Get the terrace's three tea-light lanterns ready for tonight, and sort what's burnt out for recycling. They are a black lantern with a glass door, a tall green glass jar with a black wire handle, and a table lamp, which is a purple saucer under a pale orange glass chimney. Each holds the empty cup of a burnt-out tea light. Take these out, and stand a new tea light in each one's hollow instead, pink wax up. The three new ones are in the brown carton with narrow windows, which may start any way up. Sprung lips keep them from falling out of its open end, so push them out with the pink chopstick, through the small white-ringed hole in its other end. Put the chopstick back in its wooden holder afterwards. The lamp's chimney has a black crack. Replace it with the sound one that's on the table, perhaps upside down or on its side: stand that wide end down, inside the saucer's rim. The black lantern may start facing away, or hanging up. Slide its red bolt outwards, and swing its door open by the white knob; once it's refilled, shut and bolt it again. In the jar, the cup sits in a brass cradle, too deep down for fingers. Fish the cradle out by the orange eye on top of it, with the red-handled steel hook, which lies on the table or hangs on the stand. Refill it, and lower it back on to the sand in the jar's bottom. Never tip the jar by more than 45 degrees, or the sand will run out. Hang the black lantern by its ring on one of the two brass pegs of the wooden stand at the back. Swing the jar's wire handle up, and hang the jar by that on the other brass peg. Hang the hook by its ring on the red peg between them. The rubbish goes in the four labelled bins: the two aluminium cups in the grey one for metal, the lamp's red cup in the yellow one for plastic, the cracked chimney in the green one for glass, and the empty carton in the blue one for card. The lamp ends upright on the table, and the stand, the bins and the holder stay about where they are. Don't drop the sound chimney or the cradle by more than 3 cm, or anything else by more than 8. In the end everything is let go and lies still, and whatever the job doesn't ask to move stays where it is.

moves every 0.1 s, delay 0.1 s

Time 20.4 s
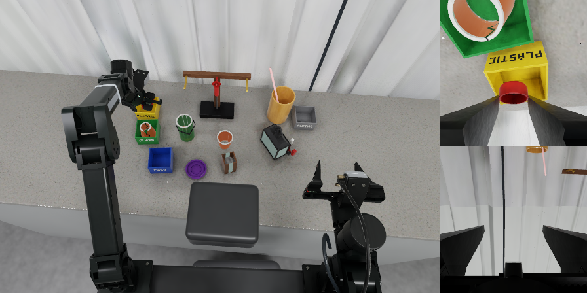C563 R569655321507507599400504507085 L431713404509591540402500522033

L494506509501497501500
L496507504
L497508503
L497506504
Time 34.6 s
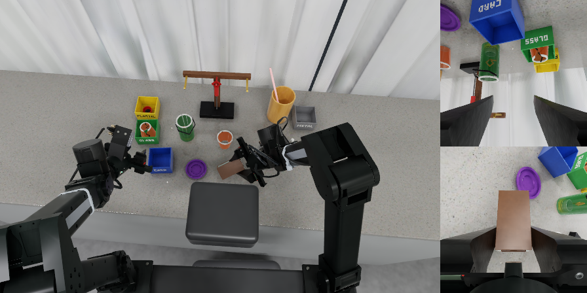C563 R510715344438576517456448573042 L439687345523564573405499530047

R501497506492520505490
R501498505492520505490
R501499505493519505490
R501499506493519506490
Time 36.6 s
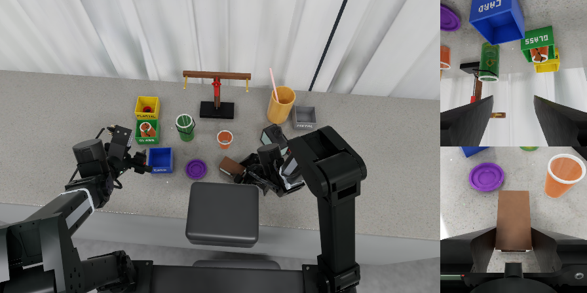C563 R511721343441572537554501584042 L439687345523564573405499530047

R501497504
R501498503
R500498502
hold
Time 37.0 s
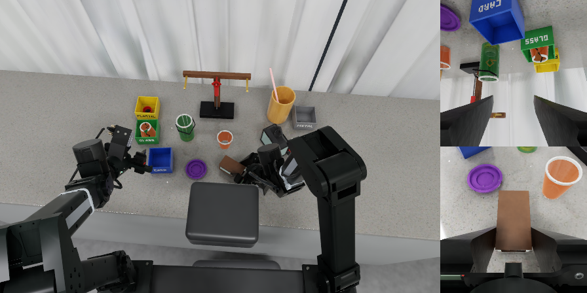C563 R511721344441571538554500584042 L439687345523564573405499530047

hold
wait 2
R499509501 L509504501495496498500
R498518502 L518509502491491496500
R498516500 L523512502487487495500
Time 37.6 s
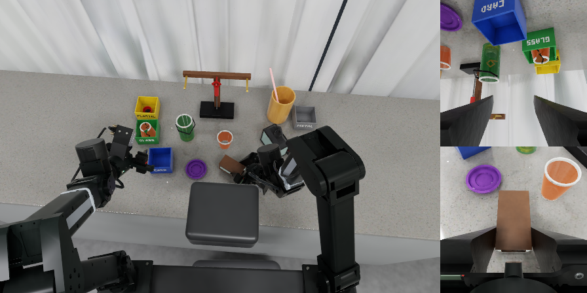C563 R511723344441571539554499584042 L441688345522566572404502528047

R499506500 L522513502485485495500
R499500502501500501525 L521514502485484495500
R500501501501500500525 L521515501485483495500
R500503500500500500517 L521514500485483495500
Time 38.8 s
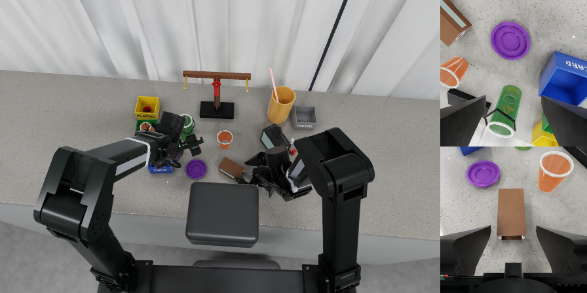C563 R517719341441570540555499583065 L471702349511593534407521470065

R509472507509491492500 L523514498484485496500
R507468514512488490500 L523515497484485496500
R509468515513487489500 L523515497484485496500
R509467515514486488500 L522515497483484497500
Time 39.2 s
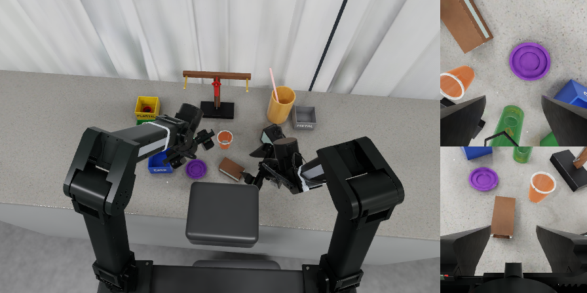C563 R520707344443570542546485588065 L481706350513598518415520451065

R508467515514486488500 L522514497483484497500
R508467515514486488500 L522514496483485497500
R509467515514487487500 L522515496483485497500
R509468515514487487500 L522515496483485497500
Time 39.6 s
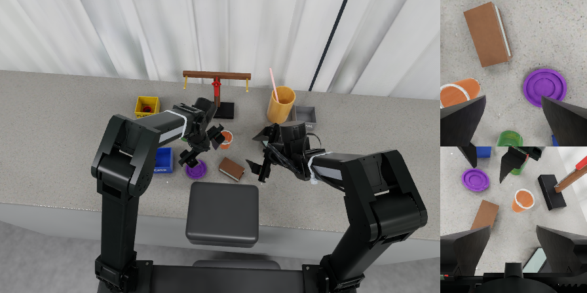C563 R523695351445570544527465590065 L490711351517598502427514433065

R509470516514487487500 L522515495483485497500
R510476517514487487500 L520513495484486497500
R510481517515487487500 L519513495485487498500
R509486518515487487500 L510509495490492500500
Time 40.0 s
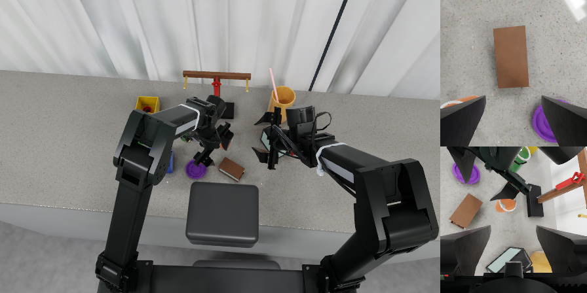C563 R525685357447570547507448585065 L500715352525596488441506419065

R509489519516486487500 L501506494494497501500
R509494520516486487470 L497503495497499502500
R509496519515487488470 L496504496498499503500
R508497520516487488482 L496504496498499503500
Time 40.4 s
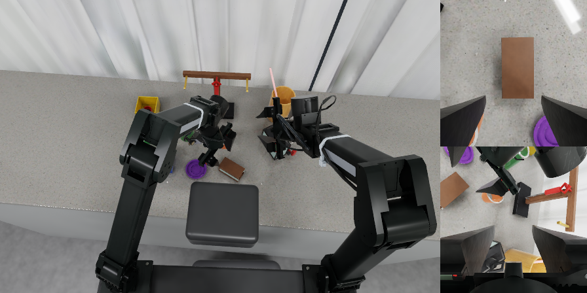C563 R528682363448569550485435575046 L502716351528595484445502417065

R508496521517486488500 L496504497498500503500
R507495521517486488500 L497504497
R507494521517486488500 L498502498
R507495521517486488500
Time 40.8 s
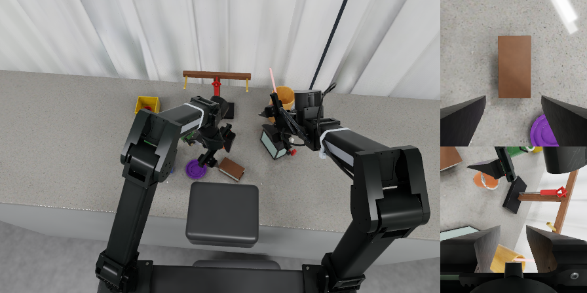C563 R530682369449567554465427559036 L502717350526595483445500416065

R508495521517486488500
R507495521517486488500
R507495521517486488500
R507495521517486488500
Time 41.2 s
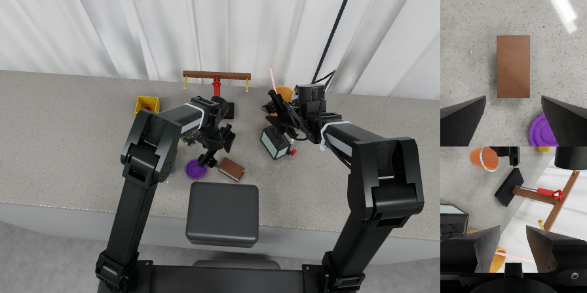C563 R533682376449565556447424538036 L501717350525595483445499416065

R507495521517486488500
R507495521517486488500
R507495520517486488500
R507495520517486488500
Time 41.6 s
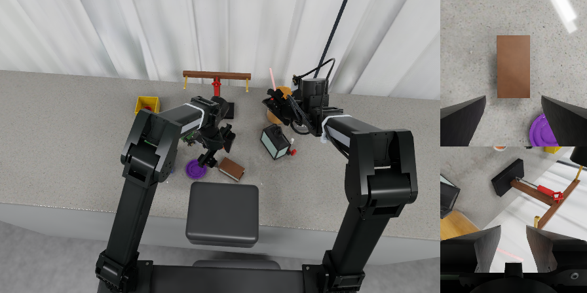C563 R535682382447562559432428515036 L501717350525595483445499416065

R507494521517485488500
R507495521517485488500
R507496519517486488500
R506497518516486488500
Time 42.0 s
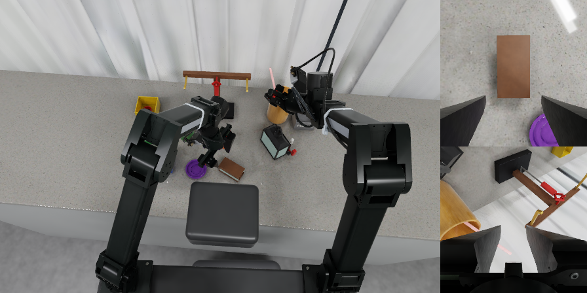C563 R537681389445558560423437490036 L501717350525595483445499416065

R506495520517486488500
R507495520517486488500
R507497518516486488500
R507497518515486488500
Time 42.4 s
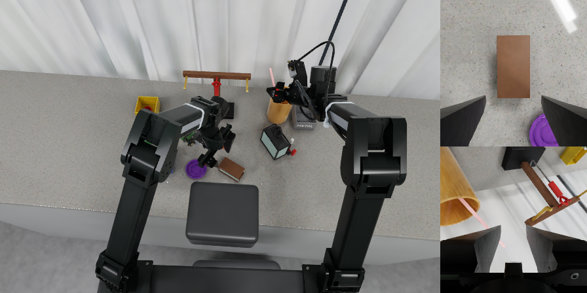C563 R540681396443554561419452467036 L501717350525595483445499416065

R507497518516485488500
R507498517516485488500
R506498517515486489500
R503498511510491493500
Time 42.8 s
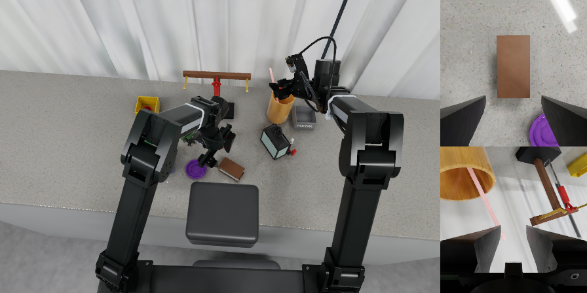C563 R542681403440552561421471446036 L501717350525595483445499417065

R503498509509492494500
R503498510509491493500
R504498510509491493500
R503499507507493495500
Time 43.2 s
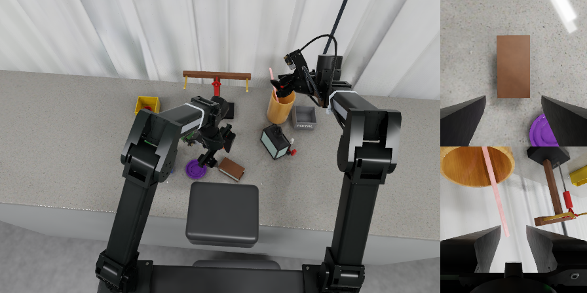C563 R543681406438551560425483436036 L501717350525595483445499417065

R502499506507494496500
R503499507507494496500
R503499508507494496500
R503499508507494496500
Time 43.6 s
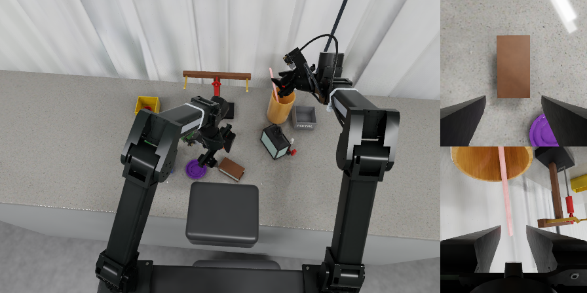C563 R544681409437550559429492430036 L501717350525595483445499417065

R502499505505495497500
R501499502503497498500
hold
hold
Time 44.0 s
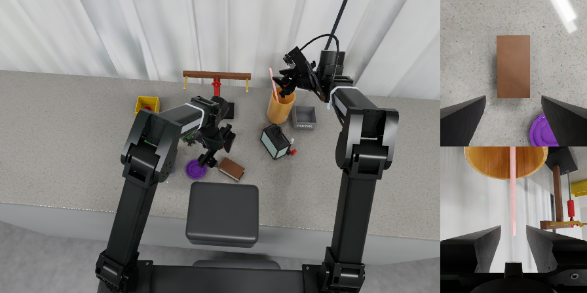C563 R545681410436549559431497427036 L501717350525595483445499417065

hold
hold
R500498501
hold
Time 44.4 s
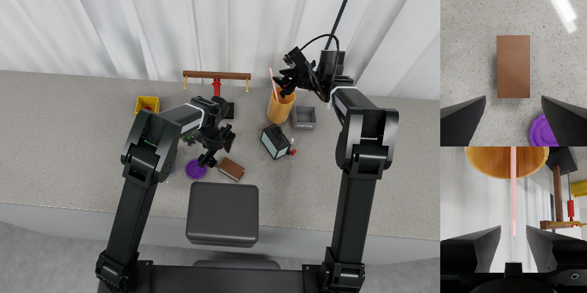C563 R545681410436549559432498427036 L501717350525595483445499417065

hold
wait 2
R495502504 L502508499
R491504507499499499500 L504514497
R489505507 L505516497
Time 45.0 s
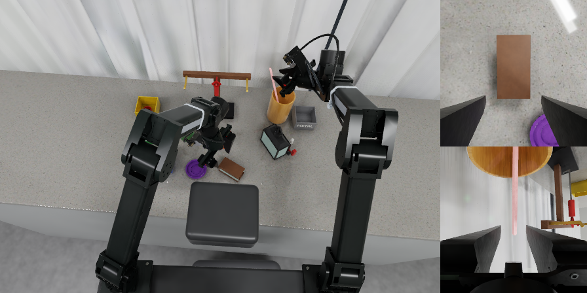C563 R544681411435549559432499426036 L502719350525595483445499417065

R491506503 L504511498
R495506503 L503509499
R496505504 L502508499
R496505504 L502509498
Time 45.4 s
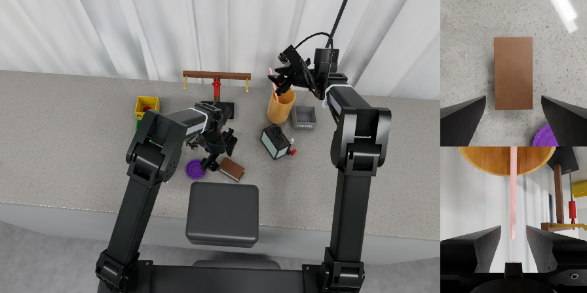C563 R541682413435549557434499425036 L503723349525595483444500417065

R495505503 L502508498
R496505503 L503508498
R496504503 L503507499
R497503502 L501505499
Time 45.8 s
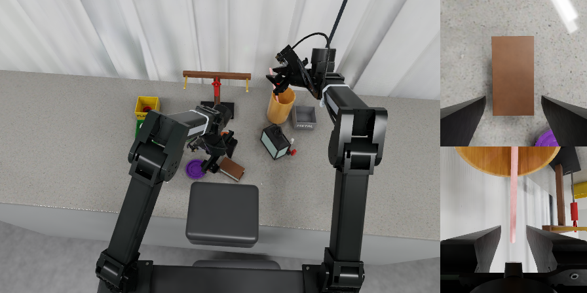C563 R540683414435549557434499425036 L504726349525595483445500417065

R498502501 L501502500
R499502500499501500464 L501501500500499500468
R499502500499501500464 L500501500500499500468
R499502500499501500478 L500501500500499499480
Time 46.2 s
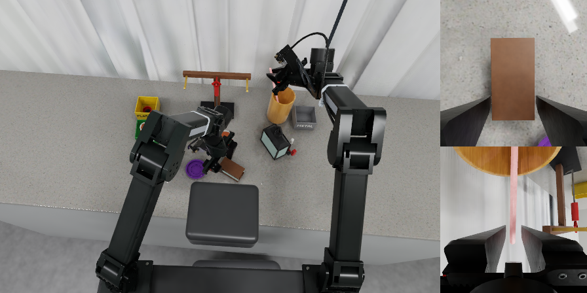C563 R540683415435549557434499425015 L504726348525595483445499417047

R499502500499501500493 L500501500500499499491
R499502500499501499493 L500500499500499500491
R500502500499501499493 L500500499500499500491
hold
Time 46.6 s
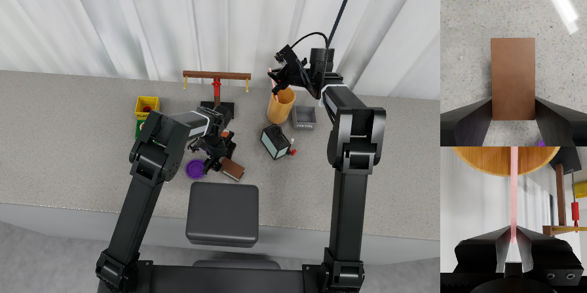C563 R539683415435549558433499425007 L504726348526595483445500416042

hold
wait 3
R497490503 L500489500
R494479507500500500493 L500478500
R494466507 L500477499504504499490
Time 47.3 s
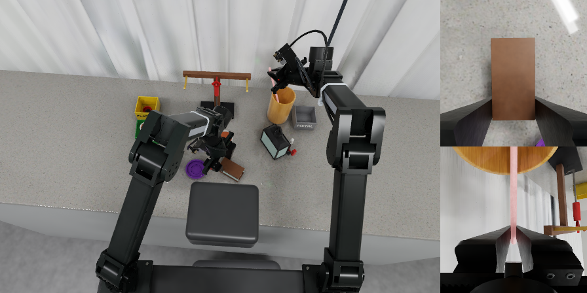C563 R539682415436551558432499426007 L504725348525595483446499416042

R496460504 L501481500509507498490
R498467501 L500488501509508498490
R499463500 L500489503510509498490
R501457500 L501487502512510497490
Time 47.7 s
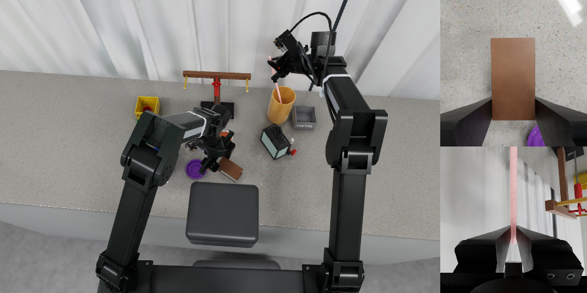C563 R538671417436552557433498426007 L502720346524596488440505420042

R501455500 L501486503512510498490
R501455499 L502485504513511497490
R501456499 L501485504515512497490
R501468499 L501486504513510497490
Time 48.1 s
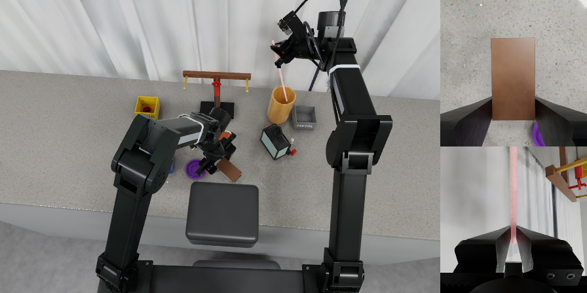C563 R538655418436550558432500426007 L502717345525597497431516430042

R501487497 L502486505514511497490
R500498498 L501485503516514497490
L501485503518515497490
R500496501 L502485505519516497490
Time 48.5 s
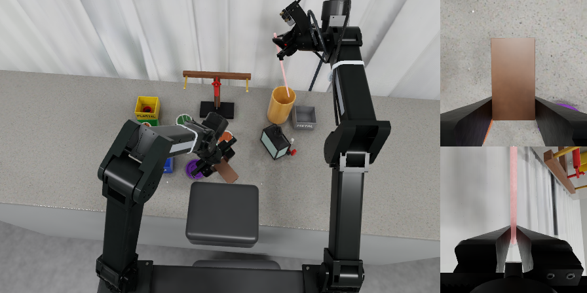C563 R538651417437552558432499427007 L500714343527596508422527444042

R500495501 L502487506519516496490
R500495500 L502488505519516496490
R500496500 L501489506520515496490
R499496500 L500490507520515496490
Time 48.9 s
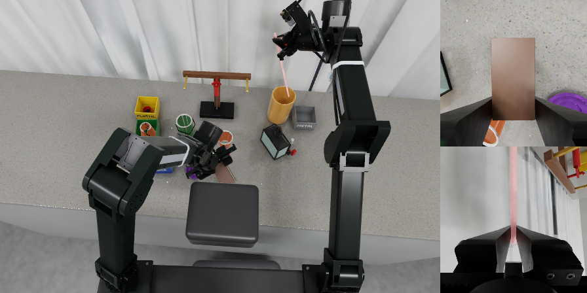C563 R538651417436551557432498426007 L499712341533592520414538466042

R499494500 L501490508520515496490
R499495500 L502489507520516496490
L504489507521516496490
L504489506521516496490
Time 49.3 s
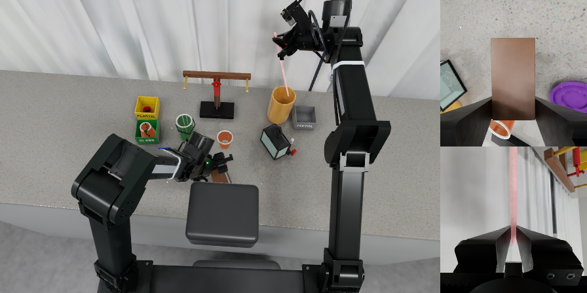C563 R538650418435550558433499426007 L497712340539587531411544490042

L504488506521516495490
L504487506520517495490
L505487506521517495490
L505487506521517495490
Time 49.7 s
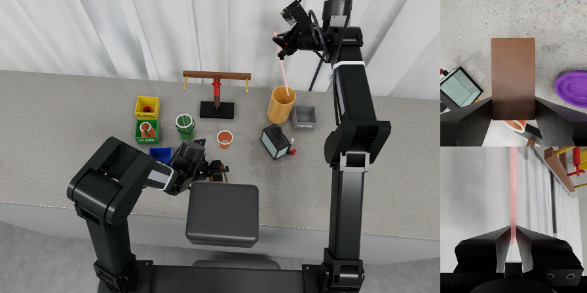C563 R538650418435550558433499426007 L496712339548578540412546515042

L504488504521517495490
L504488504521516496490
R492501487501498502493 L504488504519515496490
R484501474502495504494 L504488504518514496490
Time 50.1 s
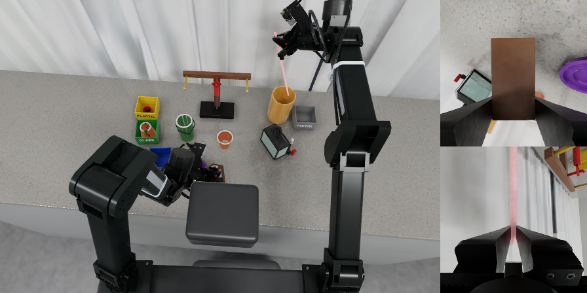C563 R538651417435550557433498426007 L495712338558569544419543540042

R480494474505494504493 L504488504516512496490
R478492474506494505493 L505488503515512496490
R480497471504494505493 L504488503515512496490
R480497471503494505494 L503489502515512496490
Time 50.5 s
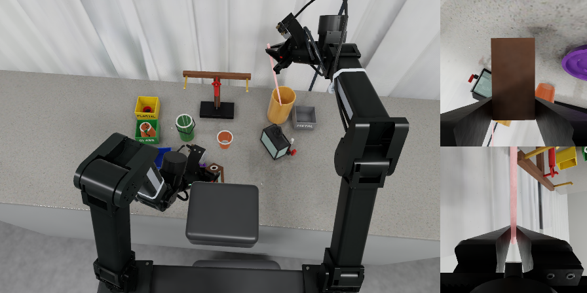C563 R531650405429545554439497421007 L495712337565561546426538556042

R480496470504494505493 L503489501516513496490
R479497469504494506493 L504489501516513496490
R480497470504494506493 L504489501515512497490
R480497470503493505494 L503489501515512497490
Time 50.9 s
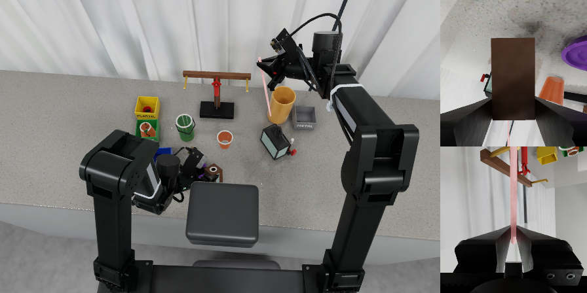C563 R524650392422538549445496416007 L494712336572553544435531569042

R480496468503493505493 L502489500516513497490
R480497469503494505493 L502490499515513496490
R480497469503494506494 L503489499515513496490
R480497468503494506494 L503489499516512497490
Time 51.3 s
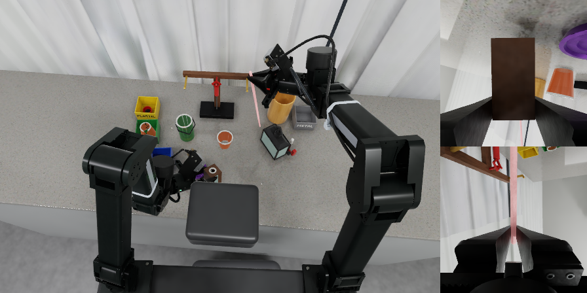C563 R517650380416531544453496412007 L493711336578546542445522580042

R481497469503494505493 L502490499516512497490
R480497469503494505493 L502490498515512497490
R480497468503494505493 L502490498515513497490
R481497469503494506493 L502490498515513497490
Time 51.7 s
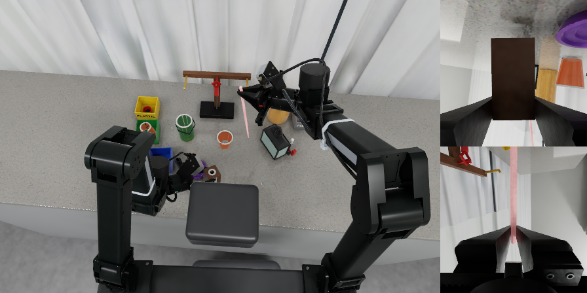C563 R510650367410524537461497408007 L493711335584540538455511589042

R481497469503494506494 L501496498512510497490
R481498468503494505494 L502500498509508497490
R481498469503494505493 L502502499508506497490
R482500469503495505493 L502497500507505497490
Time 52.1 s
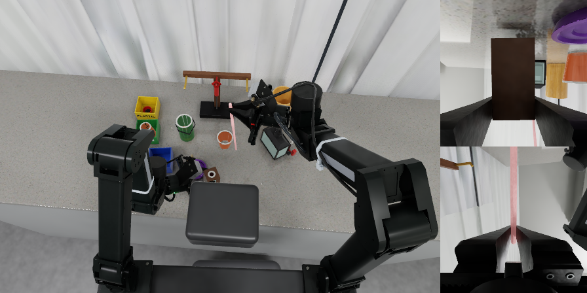C563 R503649354406517530469498405007 L493713334587535533463503593042

R482501470503495505493 L502493500505504498490
R484500474503496505494 L503491500504503498490
R489499483502498504493 L503492500504503498490
R491499487501499503494 L502492500504503498490
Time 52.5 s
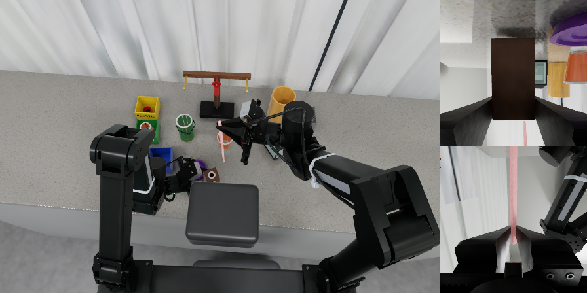C563 R496650342403510523477499403007 L493714334588534533465501594042

R492500488501499503493 L502492501503503498490
R493500489 L502494501502502498490
R494500493501500502493 L501497500
R495500495
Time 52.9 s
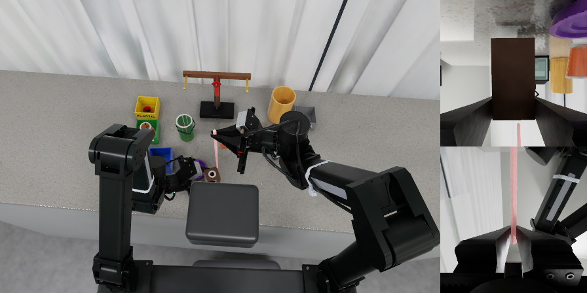C563 R493650337402506520480501402007 L493712334589532532467499594042

R496501496500500501494
R496502496
R496501495499500501493
R496502495
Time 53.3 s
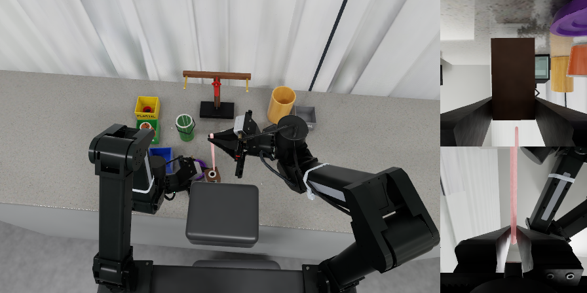C563 R492650334402505518482501402007 L493712334590532531467499594042

R498500498
hold
R500500502
R500501502
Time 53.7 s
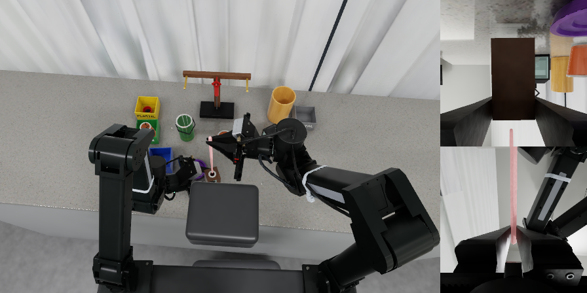C563 R491651333402504517483501401007 L493712334590532531467499594042

R500501502
hold
hold
hold
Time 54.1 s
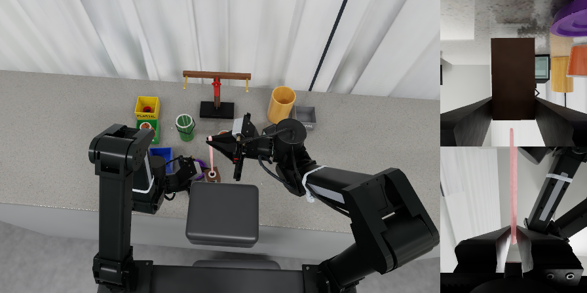C563 R491651333402504518482500402007 L493712334590532531467499594042

hold
L501501500
R499499500501499500494 L502501499501500499490
R500505500
R501510501
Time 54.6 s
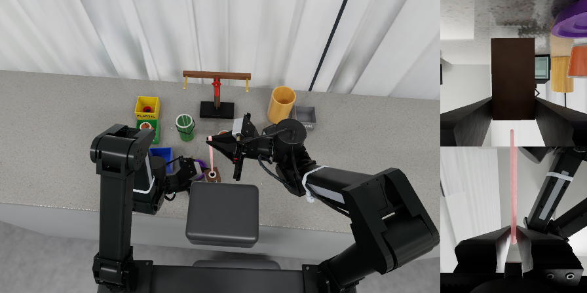C563 R491651333402504519481501402007 L493712334590531532467499594042

R501509501
R501504500
R501510500
R500519499
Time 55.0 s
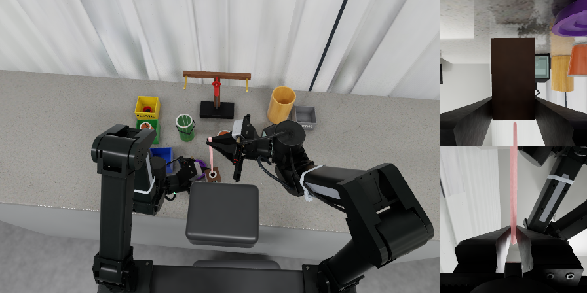C563 R491653334402504519481501402007 L494712334590530532467499594042

R500522499
R500518500
R500513499
R500511499
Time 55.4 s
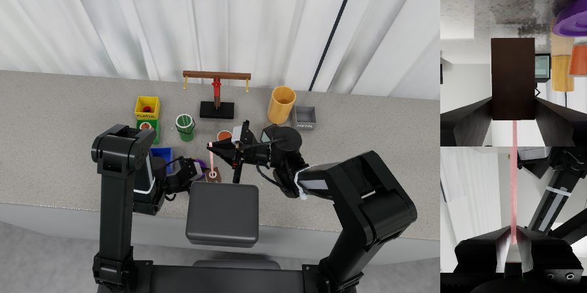C563 R491660334402504519481500402007 L494712334590530532467499594042

R499510499
R499511499
R500513499
R500515499 L501498499
